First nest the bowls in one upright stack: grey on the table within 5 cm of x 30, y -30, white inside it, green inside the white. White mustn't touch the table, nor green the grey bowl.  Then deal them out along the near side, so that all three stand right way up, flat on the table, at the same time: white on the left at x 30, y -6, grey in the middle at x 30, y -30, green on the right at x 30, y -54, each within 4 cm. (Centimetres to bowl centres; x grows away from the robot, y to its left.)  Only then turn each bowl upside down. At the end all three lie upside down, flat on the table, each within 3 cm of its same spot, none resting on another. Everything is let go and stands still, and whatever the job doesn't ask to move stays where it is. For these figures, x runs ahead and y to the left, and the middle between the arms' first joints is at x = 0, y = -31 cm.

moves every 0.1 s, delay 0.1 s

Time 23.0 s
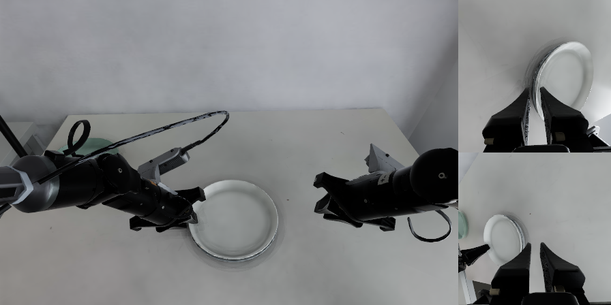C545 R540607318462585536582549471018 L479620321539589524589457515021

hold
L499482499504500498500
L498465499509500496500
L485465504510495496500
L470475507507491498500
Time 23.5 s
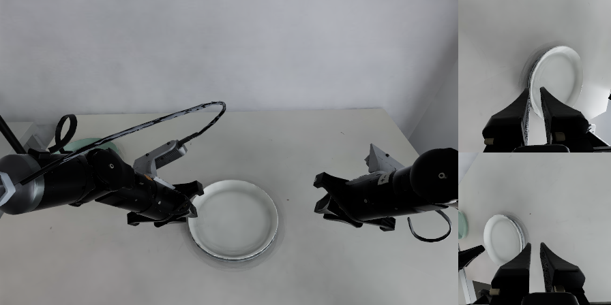C545 R540607318462585536582549471018 L479612323542585531587452512021

L465486508504489499500
L462491508502488500500
L460493509502487500500
L459495510502486500500
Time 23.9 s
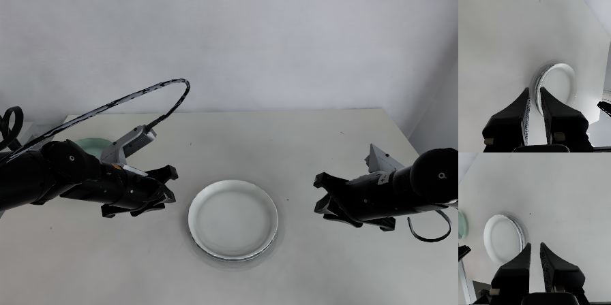C545 R540607318462585536582549471018 L466607327538584539584451523021

L458495510502485500500
L458495510502485500500
L459495510502485500500
L459496510501486500500
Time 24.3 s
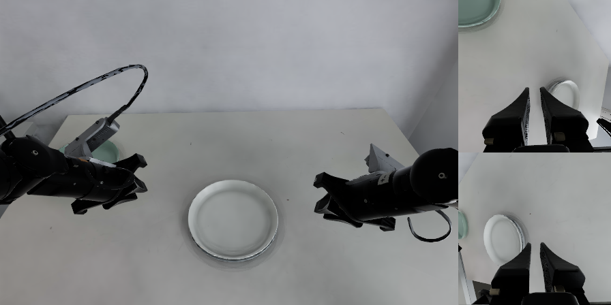C545 R540607318462585536582549471018 L452605331530583547579451536021

L458496510501486500500
L459496511501486500500
L458496513502486500500
L458497514501486500500
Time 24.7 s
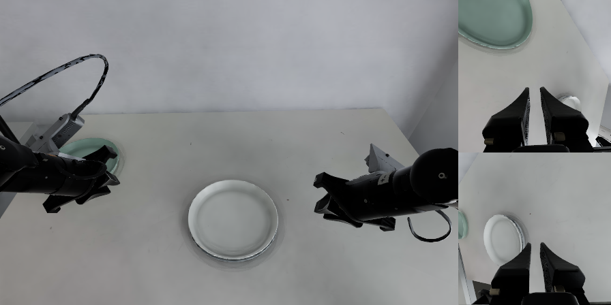C545 R540607318462585536582549471018 L439604335522582553573450547021

L458499514501487500500
L458502514500487499500
L458504514499487499500
L458505514499488499500
